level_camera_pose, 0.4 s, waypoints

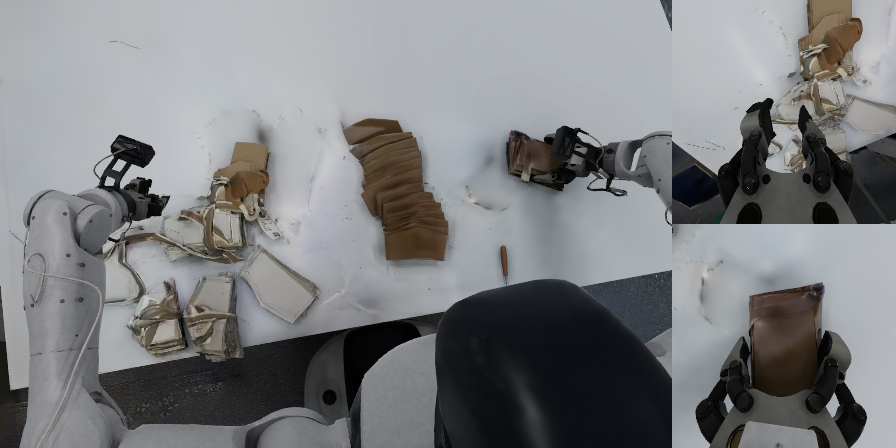R 496 1032 358, -66 71 25, 34 0 94, 94. L -367 887 228, 15 91 39, 94 -1 -33, 32. Camera 1072, 0 98 19, 100 0 0
R624758340434571525534500594094 L408722307515591539594499467032

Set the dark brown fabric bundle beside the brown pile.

R624756339434571524534500594053 L408722307515591539594499466032
